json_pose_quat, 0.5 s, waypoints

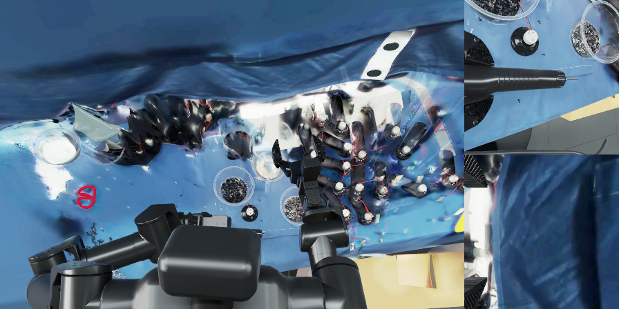R 481 -231 206, 95 12 -27, 14 -99 2, 105. L 195 -8 87, -3 -50 -86, -100 6 0, 37. Camera 45 -29 1430, 29 -1 -96, -1 -100 1
{"right": {"position": [0.481, -0.231, 0.206], "rotation": [0.032, -0.796, -0.060, -0.602], "gripper": 0.105}, "left": {"position": [0.195, -0.008, 0.087], "rotation": [0.189, 0.662, -0.702, 0.181], "gripper": 0.037}}

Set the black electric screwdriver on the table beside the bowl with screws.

{"left": {"position": [0.169, -0.133, 0.061], "rotation": [0.174, 0.721, -0.641, 0.196], "gripper": 0.000}}
